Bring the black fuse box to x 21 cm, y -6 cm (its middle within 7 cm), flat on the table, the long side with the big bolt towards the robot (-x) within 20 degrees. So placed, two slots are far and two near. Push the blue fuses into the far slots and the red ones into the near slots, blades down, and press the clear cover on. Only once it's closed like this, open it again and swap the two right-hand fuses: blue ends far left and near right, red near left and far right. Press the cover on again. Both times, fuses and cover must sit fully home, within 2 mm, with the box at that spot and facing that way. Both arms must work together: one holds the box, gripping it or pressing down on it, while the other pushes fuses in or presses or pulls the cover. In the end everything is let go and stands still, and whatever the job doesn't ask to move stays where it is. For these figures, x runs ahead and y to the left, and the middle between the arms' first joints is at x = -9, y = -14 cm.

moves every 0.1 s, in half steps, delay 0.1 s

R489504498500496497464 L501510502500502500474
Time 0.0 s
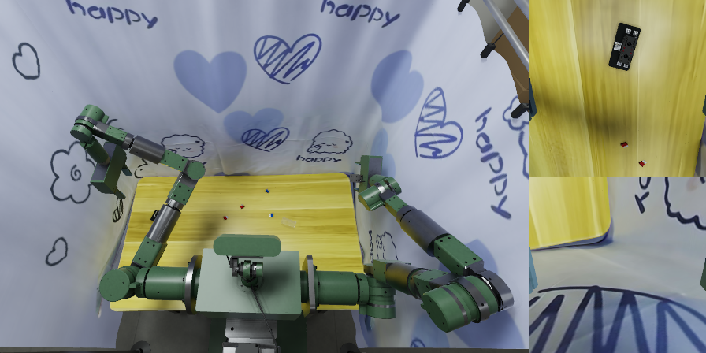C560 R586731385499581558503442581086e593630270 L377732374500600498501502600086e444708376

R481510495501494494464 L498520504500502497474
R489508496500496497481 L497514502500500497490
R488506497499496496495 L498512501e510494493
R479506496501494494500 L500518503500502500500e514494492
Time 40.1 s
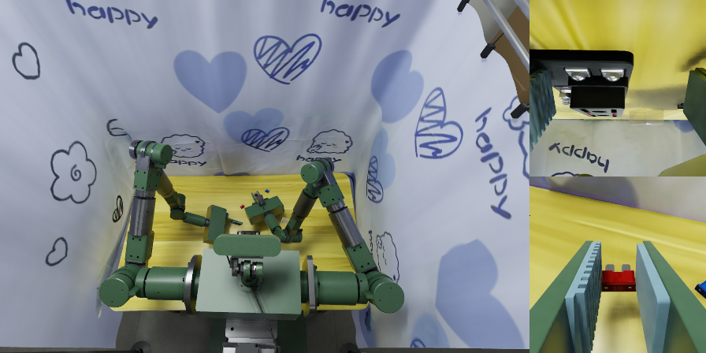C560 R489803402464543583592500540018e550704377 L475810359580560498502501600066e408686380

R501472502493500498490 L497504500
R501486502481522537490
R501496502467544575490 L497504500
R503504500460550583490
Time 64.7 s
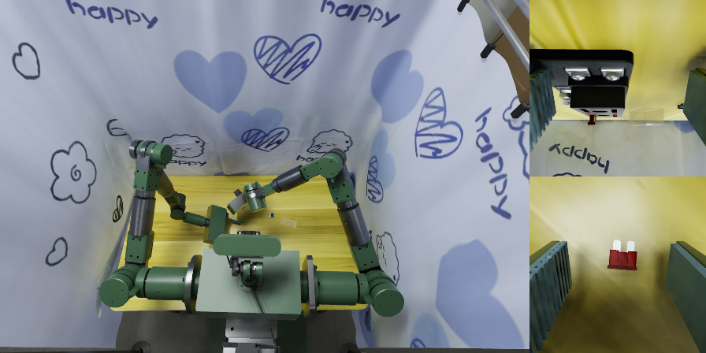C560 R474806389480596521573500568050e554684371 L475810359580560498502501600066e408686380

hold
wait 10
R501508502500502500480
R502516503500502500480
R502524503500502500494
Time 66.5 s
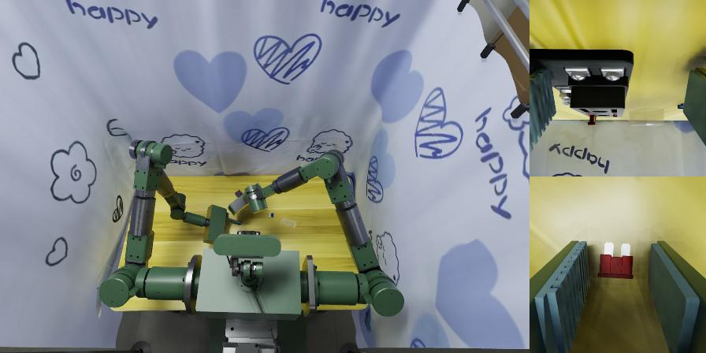C560 R475811390480596521574501567031e553687372 L475810359580560498502501600066e408686380

R500510500
R500506500e506514508
R500502500500502500478e506512508
R500502500500502500478
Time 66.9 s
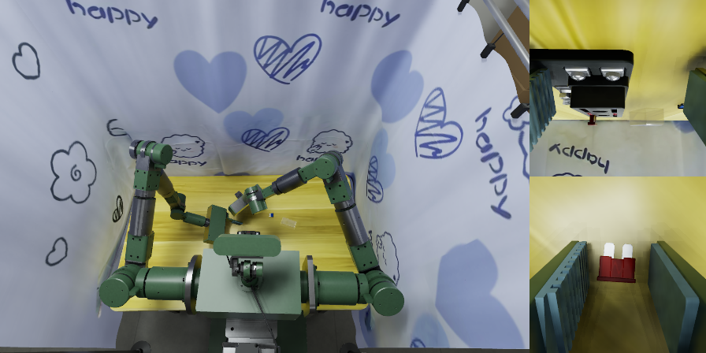C560 R474813390480596521574500567018e553689373 L475810359580560498502501600066e408686380

R502498499500502500492
R500496497500500500492
R500498500500500500492
R500496500
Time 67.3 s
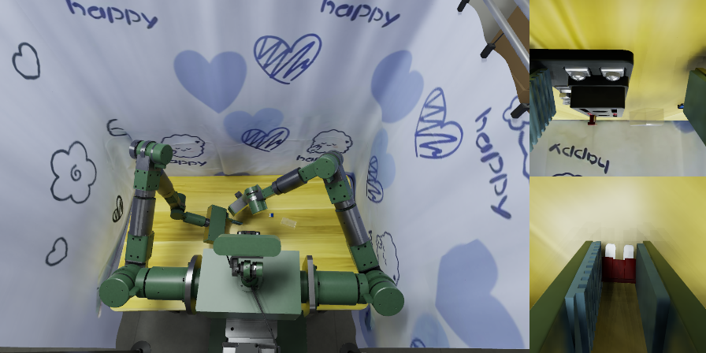C560 R474813390480596521574501567018e553689373 L475810359580560498502501600066e408686380

R502492499499502498490
R509488506492508496490
R514486512488514494490
R517490515490514493490
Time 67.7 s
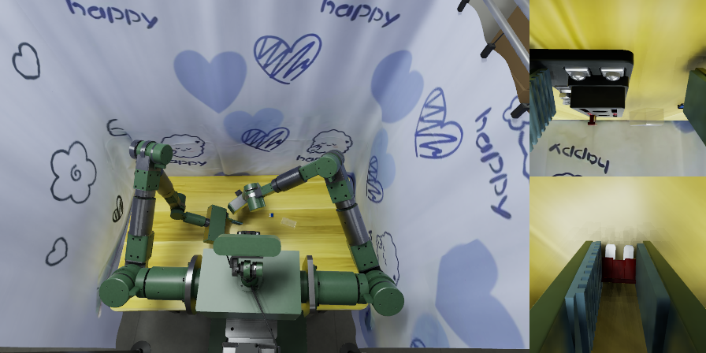C560 R476810391483597519577501564018e554689373 L475810359580560498502501600066e408686380

R519496515490512493490
R521498517490512493490
R521498517490512493490
R512498509495508496490e496494495
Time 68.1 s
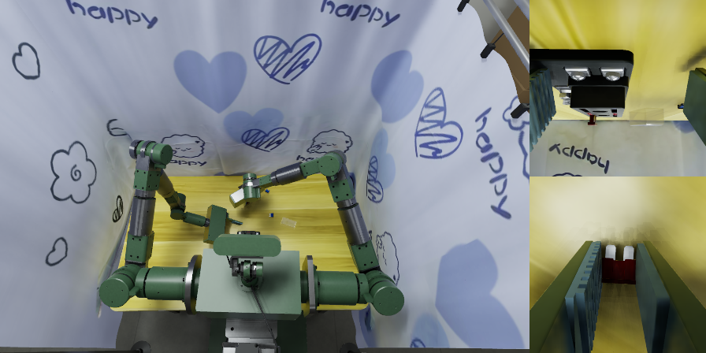C560 R480809395491599511583501555018e556691375 L475810359580560498502501600066e408686380

R512500509495508496490e494492495
R519498515492510493490
R522500519491512494490
R521500517491510494490
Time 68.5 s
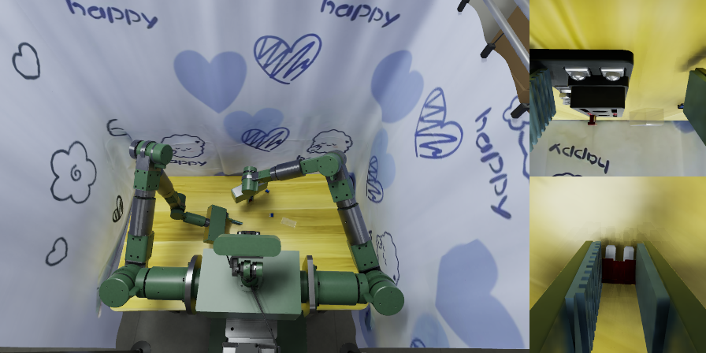C560 R484809398495600507587501549018e556692375 L475810359580560498502501600066e408686380

R514500512494508495490
R513504510495508496490e492500496
R516508511492508496490e492502499
R513506510495506496490
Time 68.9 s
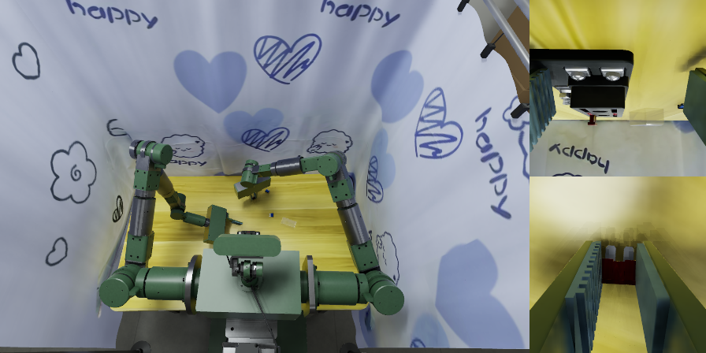C560 R487809401498600502590501544018e557693376 L475810359580560498502501600066e408686380

R505508504
R503512500
R500508500
R500504500
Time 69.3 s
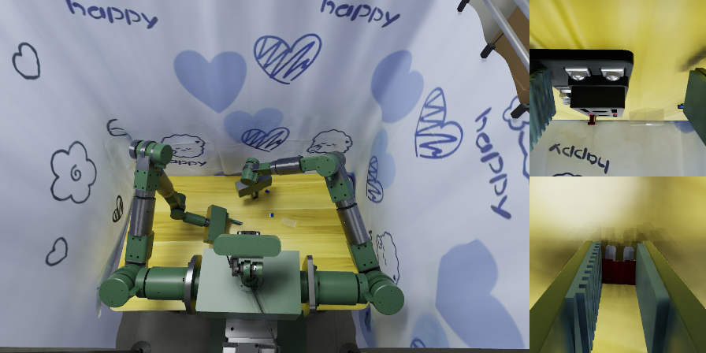C560 R488811402499600501591501542018e556695376 L475810359580560498502501600066e408686380

R500502500499502498515
R500502500499502498515
R502500499500500500505
R500500500
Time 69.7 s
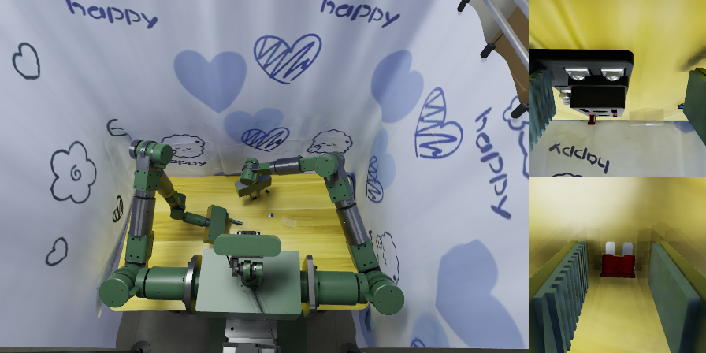C560 R488811401500600500591500542032e556695377 L475810359580560498502501600066e408686380

hold
hold
R502498499504500502506
R502494499508500504506
